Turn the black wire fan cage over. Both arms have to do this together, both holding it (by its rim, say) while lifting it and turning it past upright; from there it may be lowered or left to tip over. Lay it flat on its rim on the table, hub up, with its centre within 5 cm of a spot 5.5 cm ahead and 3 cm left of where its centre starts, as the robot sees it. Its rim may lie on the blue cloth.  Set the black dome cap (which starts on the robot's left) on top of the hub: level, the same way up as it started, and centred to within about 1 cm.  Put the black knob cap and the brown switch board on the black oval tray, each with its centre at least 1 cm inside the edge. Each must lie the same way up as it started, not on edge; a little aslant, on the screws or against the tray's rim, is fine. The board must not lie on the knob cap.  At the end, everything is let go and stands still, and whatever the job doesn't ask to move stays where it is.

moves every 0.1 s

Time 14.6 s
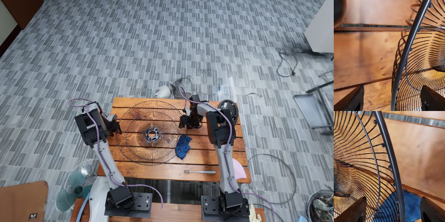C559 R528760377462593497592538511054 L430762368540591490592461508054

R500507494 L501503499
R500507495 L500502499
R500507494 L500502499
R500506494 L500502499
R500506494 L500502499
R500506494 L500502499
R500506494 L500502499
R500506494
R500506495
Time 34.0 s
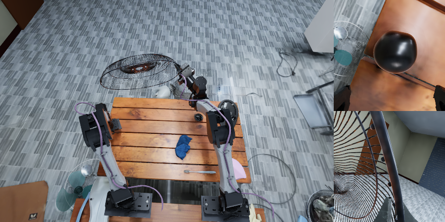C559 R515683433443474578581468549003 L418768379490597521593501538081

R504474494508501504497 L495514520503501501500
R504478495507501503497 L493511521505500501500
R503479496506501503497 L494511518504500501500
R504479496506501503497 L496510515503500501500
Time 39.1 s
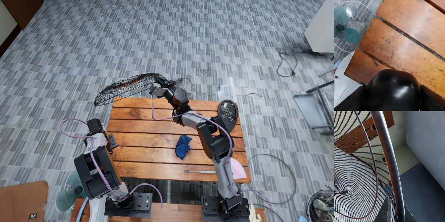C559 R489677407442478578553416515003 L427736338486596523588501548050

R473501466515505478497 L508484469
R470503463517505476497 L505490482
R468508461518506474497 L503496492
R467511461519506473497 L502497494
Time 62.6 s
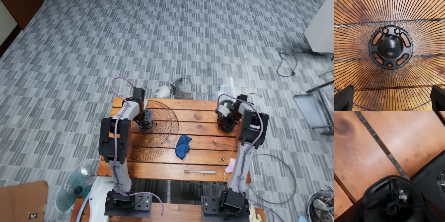C559 R590761386470593522565503576052 L470733378502596526599500489074

R531504504506505497490 L498478476
R521505503504503497490 L498481483
R514512503502501498490 L499485490
R508517502 L499489494
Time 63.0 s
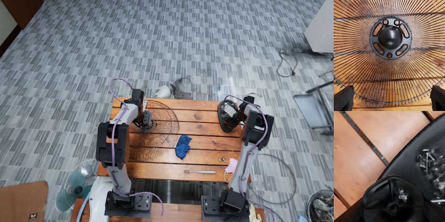C559 R597763387472592526569500573052 L470730375503596527599500489074

R507518504 L499491494
R506513506502498498490 L499491494
R508507509504498497490 L500490495
R509503509504498497490 L500490496
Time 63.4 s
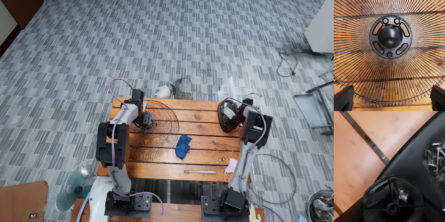C559 R598769387472593525569502572052 L470731374502596526599500489074

R509503509504498497490 L499489496
R508505508503498498490 L499490496
R507506507503498498490 L499489496
R506504506503497498490 L500489496
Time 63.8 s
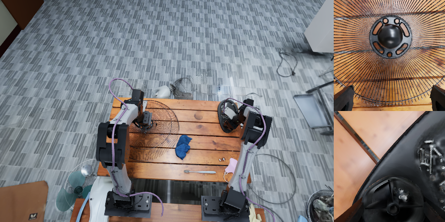C559 R600771388472593526569501572052 L470731374502597526599500489074

R504501504502497498490 L500489496
R503500504502497498490 L500489496
R502500503502498498490 L499489496
R502500502502498498490 L499490496
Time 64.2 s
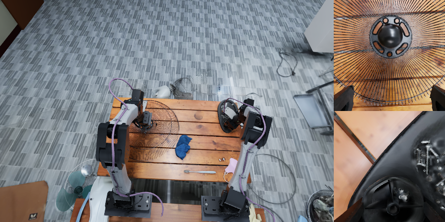C559 R600771389472592526569500573052 L470730374502597526599500489074

R502500501501498498490 L499491496
R502500501501498498490 L499493496
R502500501 L500493496
R502500501501498498490 L500493497
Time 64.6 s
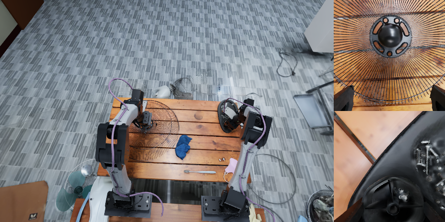C559 R600771389472592526569500573052 L470730374502596526599500489074

R502500501501498498490 L500492498
R502500501 L499492498
L499493498
L499492498
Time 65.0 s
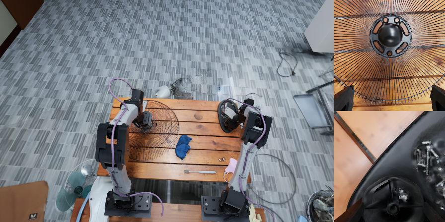C559 R600771389472592526568499574052 L470730374502596526599500489074

L500493498
L500492498
L500492498
L499492498
L499492498
L500492498
L500492498
L500492498
L499492498
L499492498
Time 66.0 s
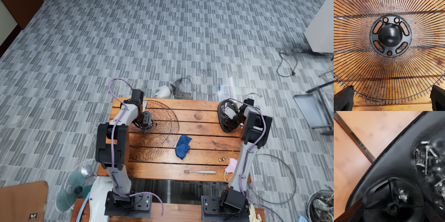C559 R600771389473593527567498574052 L470729374503596526599500489074

L499494498
L500496498
L500497498
L500496498
R500500500500500500527 L499496498
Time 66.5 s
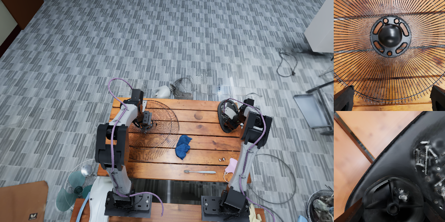C559 R601771389473593527567498574053 L470729374503596527599500489074

R500500500500500500527 L499496498
R499500500500500500524 L499496498
R497499500 L499496498
R496499499 L500496498
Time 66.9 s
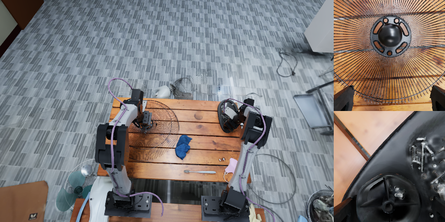C559 R602771389476593527568496574077 L470729373503596527599500489074

R495499499 L500497499
R495484499500500503500 L500498499
R495469499500500503500
R495452499500500503500
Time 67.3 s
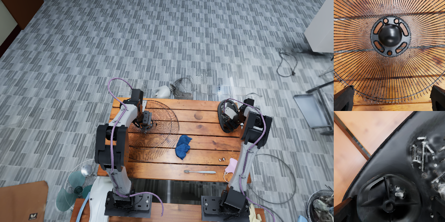C559 R602771389476593526568497574077 L470728373503596527599500489074

R496435501501500503500
R495433498503508502500
R494440493503516502500
R491457482502523502500
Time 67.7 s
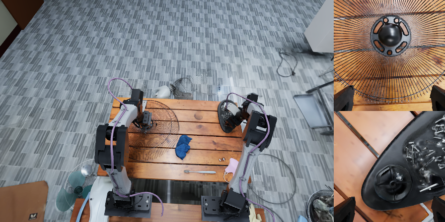C559 R601756386478593528573497568077 L470728373503596527599500489074

R490473477501526503500
R491482478502528502500
R493482482504529501500
R493480486506529500500
